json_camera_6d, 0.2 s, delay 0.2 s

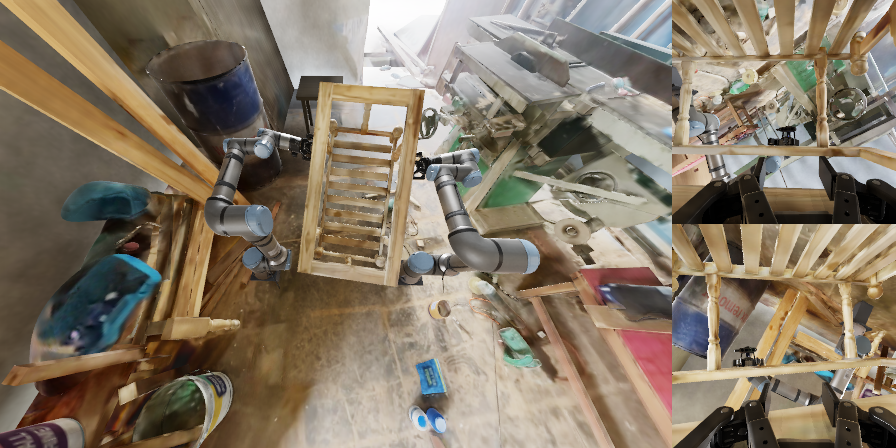R 350 -282 972, -95 12 28, 12 99 -2, 55. L -74 -389 1003, 97 17 18, 18 -98 -3, 57. Camera 1390, -1 -49 -87
{"right": {"position": [0.350, -0.282, 0.972], "rotation": [0.281, -0.013, 0.960, 0.115, 0.993, -0.020], "gripper": 0.055}, "left": {"position": [-0.074, -0.389, 1.003], "rotation": [-0.172, -0.062, 0.983, 0.179, -0.983, -0.031], "gripper": 0.057}}

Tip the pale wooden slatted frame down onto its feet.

{"right": {"position": [0.350, -0.290, 0.977], "rotation": [0.281, -0.002, 0.960, 0.113, 0.993, -0.031], "gripper": 0.056}, "left": {"position": [-0.071, -0.397, 1.006], "rotation": [-0.166, -0.061, 0.984, 0.173, -0.984, -0.032], "gripper": 0.057}}
